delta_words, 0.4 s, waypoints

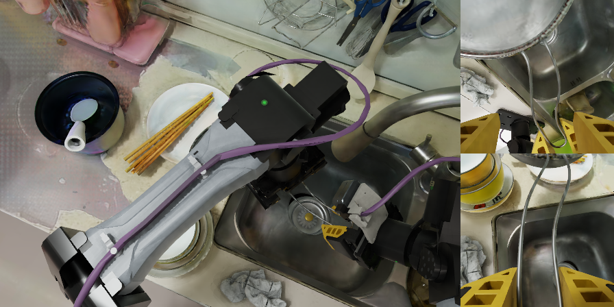R 173 633 123, -64 65 41, 56 2 83, 27. L 94 589 176, 24 97 -2, 79 -18 58, 56. Camera 809, 1 94 35, 100 -1 0

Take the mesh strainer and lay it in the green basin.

R left 2 up 2 tipleft 1 close 27 L left 8 up 14 away 8 tipaway 3 cw 1 open 1
